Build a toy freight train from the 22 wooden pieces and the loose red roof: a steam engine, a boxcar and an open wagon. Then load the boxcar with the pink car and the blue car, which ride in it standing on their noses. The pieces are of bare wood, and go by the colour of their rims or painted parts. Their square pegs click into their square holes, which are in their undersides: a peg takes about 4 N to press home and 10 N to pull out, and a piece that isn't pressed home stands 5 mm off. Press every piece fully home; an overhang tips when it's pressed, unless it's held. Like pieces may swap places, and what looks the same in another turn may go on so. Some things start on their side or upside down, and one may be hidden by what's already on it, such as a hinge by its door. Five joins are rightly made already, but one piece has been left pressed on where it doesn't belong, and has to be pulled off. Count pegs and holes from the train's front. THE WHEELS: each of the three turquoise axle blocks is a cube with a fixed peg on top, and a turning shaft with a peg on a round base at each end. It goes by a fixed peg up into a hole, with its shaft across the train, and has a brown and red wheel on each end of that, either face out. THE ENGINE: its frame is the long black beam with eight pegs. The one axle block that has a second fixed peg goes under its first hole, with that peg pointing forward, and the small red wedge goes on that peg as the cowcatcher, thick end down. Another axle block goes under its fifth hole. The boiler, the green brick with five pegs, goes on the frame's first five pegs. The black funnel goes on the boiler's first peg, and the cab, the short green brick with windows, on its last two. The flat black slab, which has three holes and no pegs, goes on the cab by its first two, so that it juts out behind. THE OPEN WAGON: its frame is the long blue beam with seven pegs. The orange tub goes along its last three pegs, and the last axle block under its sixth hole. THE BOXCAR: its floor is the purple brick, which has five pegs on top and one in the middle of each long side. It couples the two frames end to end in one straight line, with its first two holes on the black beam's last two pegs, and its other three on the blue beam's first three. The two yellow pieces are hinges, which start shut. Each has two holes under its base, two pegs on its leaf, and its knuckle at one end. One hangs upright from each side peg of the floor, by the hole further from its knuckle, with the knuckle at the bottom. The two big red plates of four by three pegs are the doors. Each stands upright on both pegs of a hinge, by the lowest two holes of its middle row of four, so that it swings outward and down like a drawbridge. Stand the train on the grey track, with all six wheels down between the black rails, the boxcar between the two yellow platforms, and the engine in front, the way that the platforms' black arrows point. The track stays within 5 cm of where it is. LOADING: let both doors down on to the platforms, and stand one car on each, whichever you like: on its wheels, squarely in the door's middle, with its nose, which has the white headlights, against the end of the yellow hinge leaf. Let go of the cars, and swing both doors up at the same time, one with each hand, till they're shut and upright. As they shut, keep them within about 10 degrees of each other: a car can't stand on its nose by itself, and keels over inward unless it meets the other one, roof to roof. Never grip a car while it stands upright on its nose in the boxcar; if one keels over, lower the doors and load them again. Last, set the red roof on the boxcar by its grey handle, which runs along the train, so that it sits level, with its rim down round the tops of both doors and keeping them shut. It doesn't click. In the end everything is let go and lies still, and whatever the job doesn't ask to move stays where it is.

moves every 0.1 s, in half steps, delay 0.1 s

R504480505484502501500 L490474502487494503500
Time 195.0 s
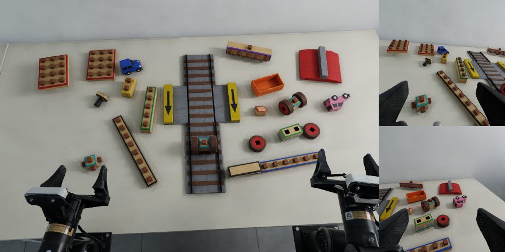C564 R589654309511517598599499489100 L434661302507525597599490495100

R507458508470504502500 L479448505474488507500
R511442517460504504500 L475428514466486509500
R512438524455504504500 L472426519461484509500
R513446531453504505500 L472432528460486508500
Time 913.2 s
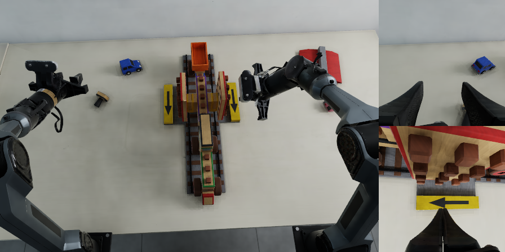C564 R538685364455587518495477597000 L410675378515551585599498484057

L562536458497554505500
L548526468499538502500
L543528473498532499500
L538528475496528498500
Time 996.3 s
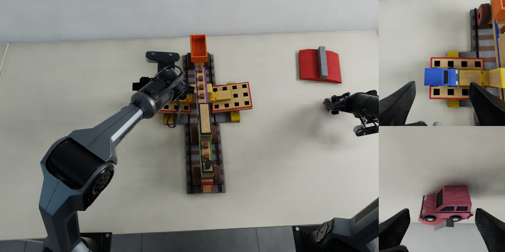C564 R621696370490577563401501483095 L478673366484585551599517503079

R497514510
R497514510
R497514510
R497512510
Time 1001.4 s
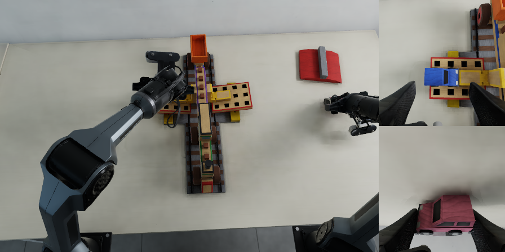C564 R620700372489576564402501482071 L478673366484585551599517503079

R496502498
R496502498
R496502498
hold
R494464499500496496490
R490424502500492491490
R481426510503482481490
R473444522508474471490
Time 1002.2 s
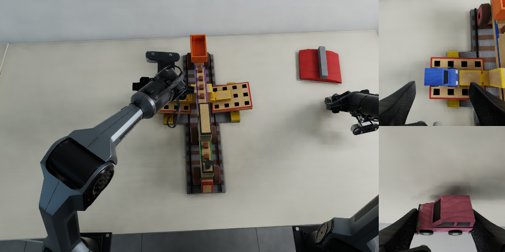C564 R619693372489577563403504478071 L478673366484585551599517503079

R467468526509468464490
R467478524511468461490
R473478522510470458490
R474480520510470458490
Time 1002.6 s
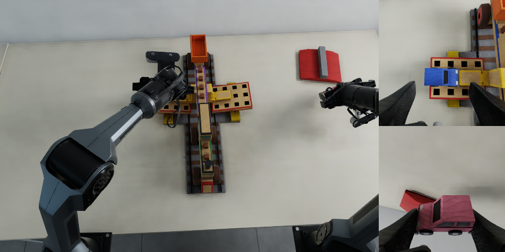C564 R611690376490576564411522460071 L478673366484585551599517503079

R471480521509470460490
R470482518509468460490
R471480517510468458490
R471480517510468458490
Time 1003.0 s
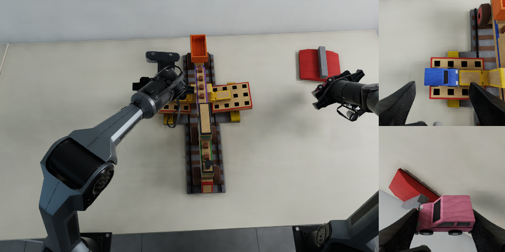C564 R604689379492575565429542444071 L478673366484585551599517503079

R469478516512470459490
R469478516512470459490
R470478514510470458490
R470478514510470458490
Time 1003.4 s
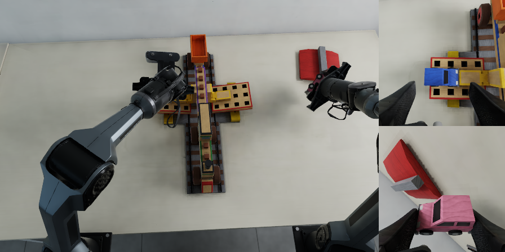C564 R597688382495574567450557434071 L478673366484585551599517503079

R469476513510470458490
R468476510511470456490
R468476510510470458490
R470474509511470456490
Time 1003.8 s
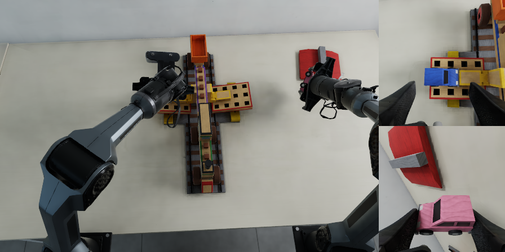C564 R591687383496572569473566430071 L478673366484585551599517503079

R470474509510470458490
R470474507511470456490
R468474506511470456490
R468472506512470455490
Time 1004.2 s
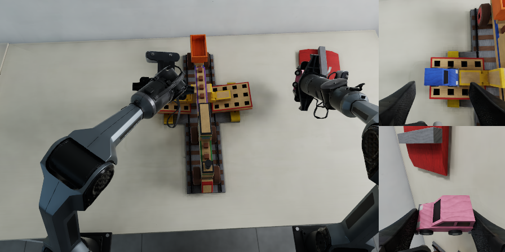C564 R584685384498571571499571429071 L478673366484585551599517503079

R468470506512470455490
R468470506512470455490
R469470504512470455490
R469468504512472455490
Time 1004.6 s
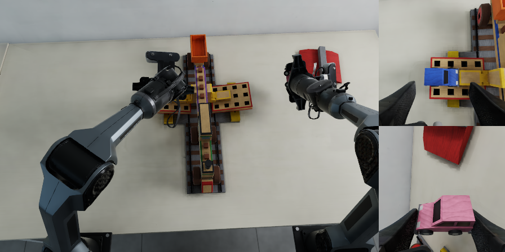C564 R576684384499568573528571435071 L478673366484585551599517503079

R470468502512472455490
R469468500512472455490
R470468498511474456490
R470468498511474456490
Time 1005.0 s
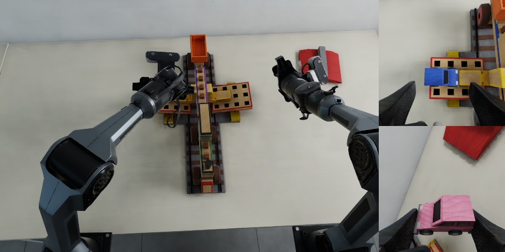C564 R568681383500565576556563446071 L478673366484585551599517503079

R471468496511474456490
R469468495512474455490
R470468493512474455490
R470468493514474455490
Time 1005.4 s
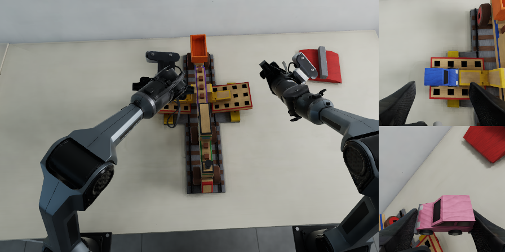C564 R562680382501563578575551458071 L478673366484585551599517503079

R471468492514474455490
R469466491514474455490
R469464491513474453490
R470464489513474453490
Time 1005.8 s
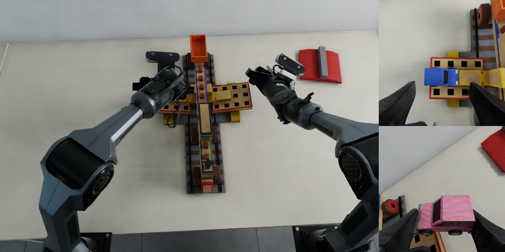C564 R555678380501559581590534474071 L478673366484585551599517503079

R471466487512476455490
R472468485512478455490
R472468485514478455490
R474466484514478455490
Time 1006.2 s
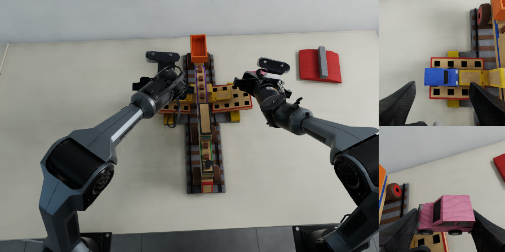C564 R547675377501556583599510492071 L478673366484585551599517503079

R474468484514478455490
R472468484515476454490
R483492489514484464490
R494512495510492476490
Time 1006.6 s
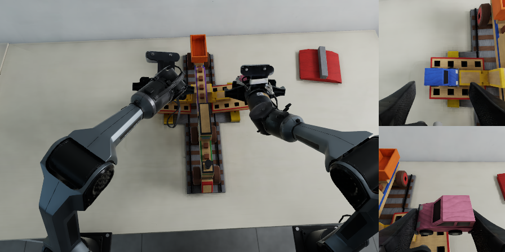C564 R542675374501552585599490505071 L478673366484585551599517503079

R500520500509496487490
R504524502507500490490
R504514505507500495490
R506508505509502496490
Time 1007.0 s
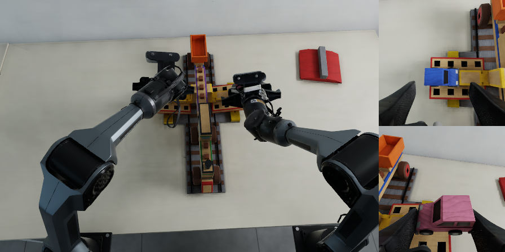C564 R542680373502552585599486507071 L478673366484585551599517503079

R505504507508502497490
R506506505508502497490
R506506505506502497490
R504506505506502497490
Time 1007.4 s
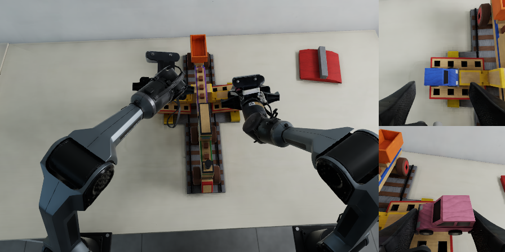C564 R542683373502552585599485507071 L478673366484585551599517503079

R503506506508502497490
R503500506508500497490
R504494505508500497490
R506488505508500497490
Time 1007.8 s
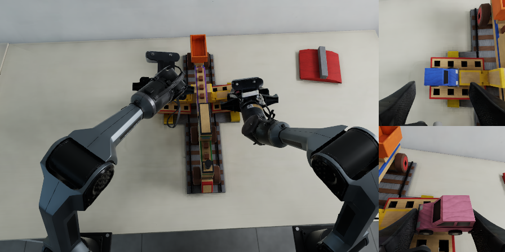C564 R541685373502552585599485507071 L478673366484585551599517503079

R506486505508502497490
R505486507508502497490
R506486505508502497490
R506486505508502497490
R506486505508502497490
R506486505508502497490
R506488505506502497490
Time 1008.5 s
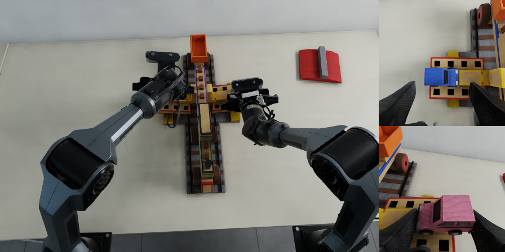C564 R542685374502551586599485506071 L478673366484585551599517503079

R504490505
R501492503
R501494503
R501494503
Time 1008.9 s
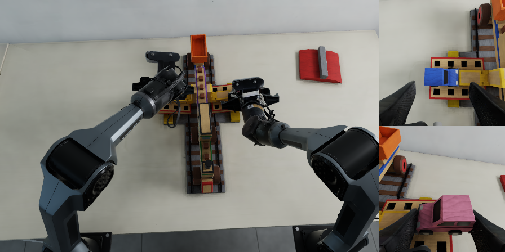C564 R542684374503550587599484506071 L478673366484585551599517503079

R501494503
R501494503
R501494503
R499494502
R499496502
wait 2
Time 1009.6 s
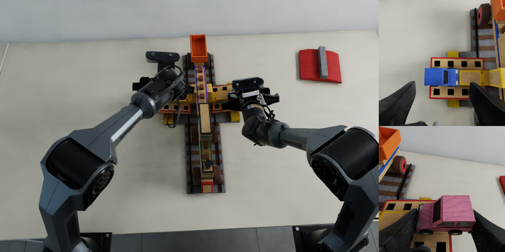C564 R542684374503549587598483506071 L478673366484585551599517503079

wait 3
R502504501
R504510502
R504510502
R504514500
R504518500
R504518497
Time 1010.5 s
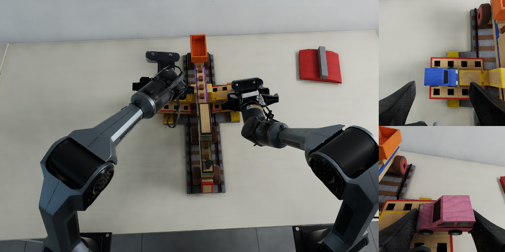C564 R542685374503549587598483506071 L478673366484585551599517503079

R505520498
R507520499
R507518499
R508512497
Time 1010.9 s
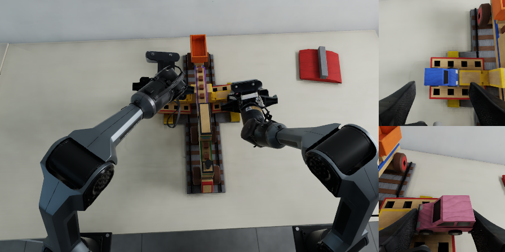C564 R542687374502549587598483507071 L478673366484585551599517503079

R508508497
R507506499
R507506499
R507506499
R507506499
R507506499
R507506499
R507506499
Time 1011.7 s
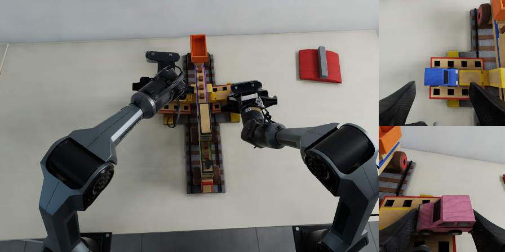C564 R542688374502549587598484507071 L478673366484585551599517503079

R507504499
R504502500
hold
hold
R502500501499502502514
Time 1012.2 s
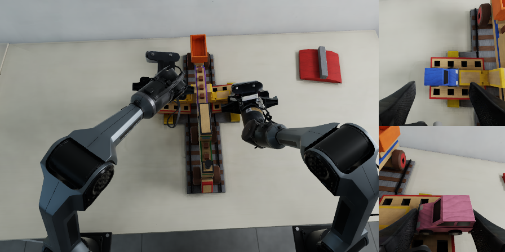C564 R542688374502549587598484507071 L478673366484585551599517503079

R502500501499502502508
R502500501500500500505
hold
hold
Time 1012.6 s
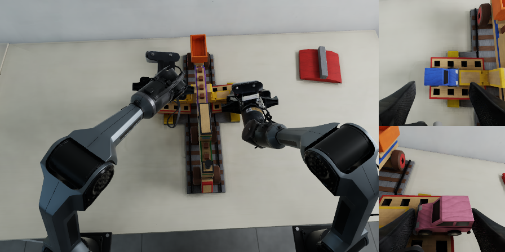C564 R543688374503549587598483506079 L478673366484585551599517503079

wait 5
R496496498
R495490497
R493484496
R490478497
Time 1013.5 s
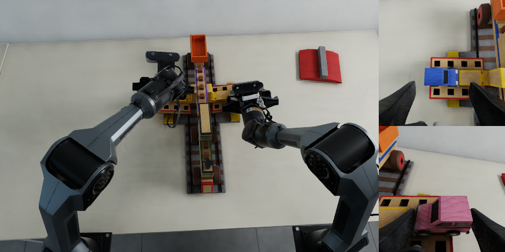C564 R543688374504549587598483505079 L478673366484585551599517503079

R488474498
R484474501
R479480501
R475486501
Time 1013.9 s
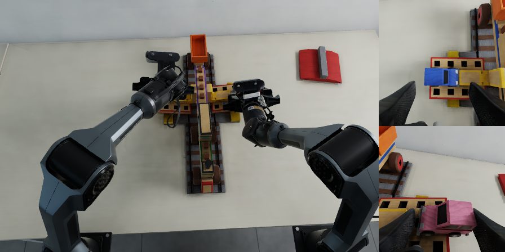C564 R543686374505549587598483504079 L478673366484585551599517503079

R469490500
R467492499
R470494498
R471498496
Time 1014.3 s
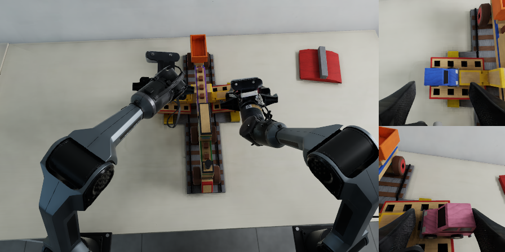C564 R541684374504549587599484504079 L478673366484585551599517503079

R472502497
R478502500
R484500501
R488498501
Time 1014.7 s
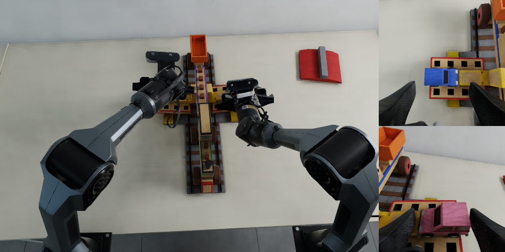C564 R539685374503549587599484505079 L478673366484585551599517503079

R489498499
R489500499
R491500500
R493498501
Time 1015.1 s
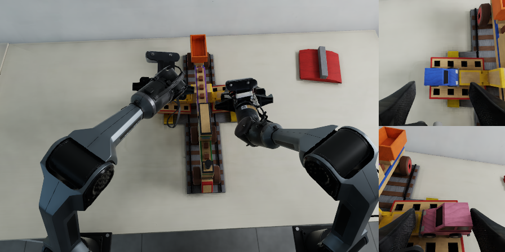C564 R538685374503549587599484505079 L478673366484585551599517503079

R495498502
R496498500
R496498500
R496498500
R494498499
R494498499
R496498500
R496498500
R497498501
hold
R496498500
R496462482500498500460 L482476527514506498460
R495426461500498500460 L464454553529512497460
R494408477508494502460 L457448566535516498460
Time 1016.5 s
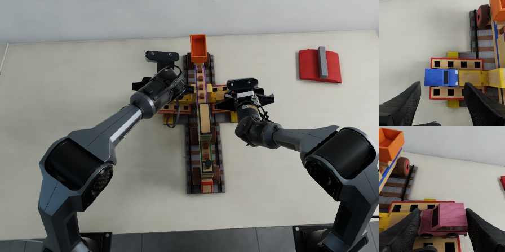C564 R539677372505548588599483504039 L475670370487581557599515501038

R496412498515492501460 L457452566534518500460
R508420520521494502468 L463462558530518502468
R512442520518496500486 L477474540521514502487
R518436530522496500500 L478476538521516502500
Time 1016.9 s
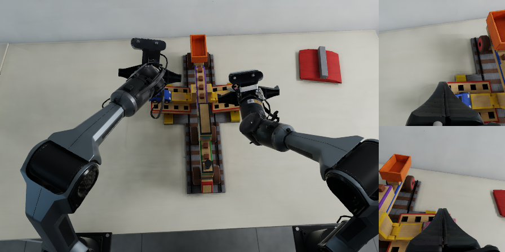C564 R539668373501541591598483506000 L469664378491572568599515497000

R522426536529496501500 L475476539523518503500
R525414542533496501500 L471474543525522504500
R524406544538494501500 L469474543527524505500
R522402545538490501500 L471478539526528507500
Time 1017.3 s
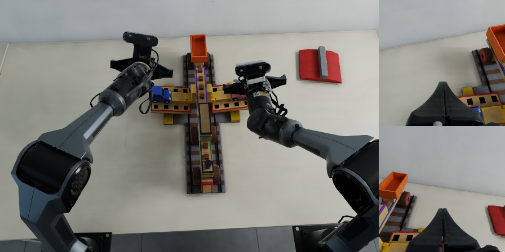C564 R543657380498525597598481507000 L464661384498562578598518488000

R518412539535490502500 L478482534522526505500
R517410538537484499500 L479490527521532507500
R517406538540480496500 L479494523521538507500
R514410534539472493500 L482508513520544506500
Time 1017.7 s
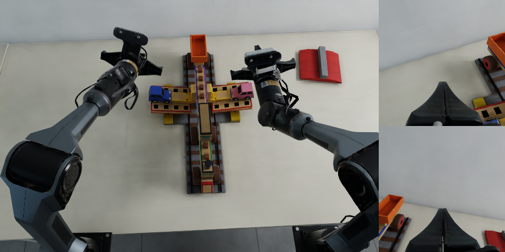C564 R546645387489507599597477512000 L459660389510554584594522474000

R508418529538468492500 L485518503518548505500
R501444521529462492500 L493530487512550502500
R495466513522458491500 L499540477509550500500
R494500503510454489500 L504556462502550496500
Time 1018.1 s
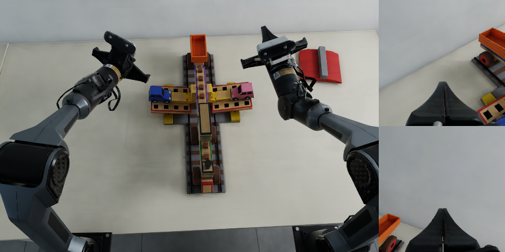C564 R547636390472493596592470525000 L456663388528548583585527456000

R493522496502454488500 L505566451497550494500
R495542488493456487500 L508570441494548490500
R498554483489456487500 L510568433491546486500
R498542486490470493500 L510550449492534489500
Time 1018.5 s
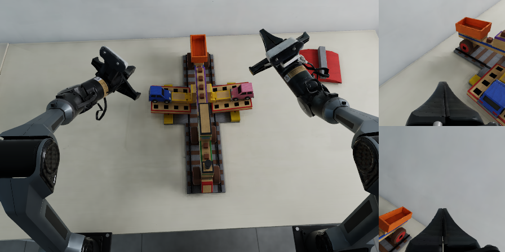C564 R546644389447500584579464550000 L456673379552548571571521433000

R502548483486472493500 L511548445489532486500
R507558479481472493500 L510550438489532483500
R509550482482478495500 L509544444488526485500
R512558477479480493500 L511550440487526482500
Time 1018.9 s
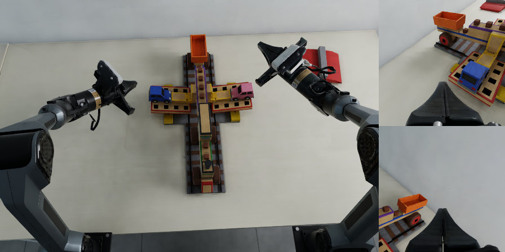C564 R547653385435510576569467564000 L457680371565547560562512422000

R515562472476478494500 L512554437484526478500
R516556474478482495500 L512548441486522479500
R519560472475482496500 L520556465489516486500
R521564468473482495500 L528562490496508491500
